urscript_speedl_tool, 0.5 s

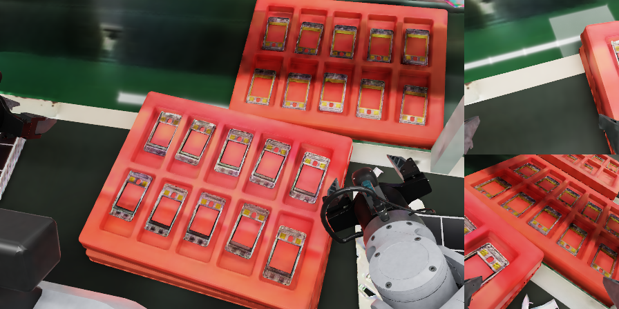R 125 678 299, -4 56 83, 91 -32 27, 82. L -421 658 423, 24 83 50, 88 2 -47, 83. Camera 849, -10 89 45, 99 11 0

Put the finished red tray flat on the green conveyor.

speedl(in_tool([-0.078, -0.152, -0.016, -0.22, -0.06, 0.73]), a=5) # right
rq_move(2) # right
speedl(in_tool([0.000, 0.000, 0.000, 0.00, 0.00, 0.00]), a=5) # left
rq_move(0) # left
